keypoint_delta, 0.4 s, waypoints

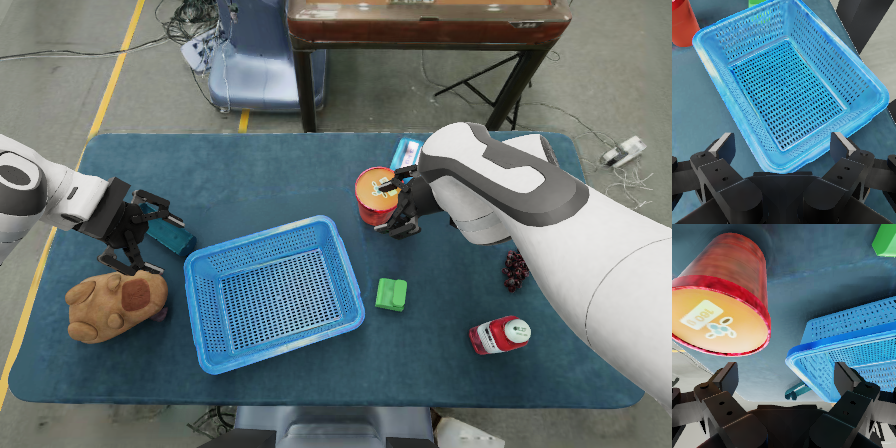R 83 684 320, -65 75 11, -13 3 -99, 85. L -324 634 221, 56 81 -16, -25 -1 -97, 85. Camera 859, -2 92 39, 100 2 0

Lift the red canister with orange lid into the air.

R620518520496483516473478520 L533503528503489489518488484
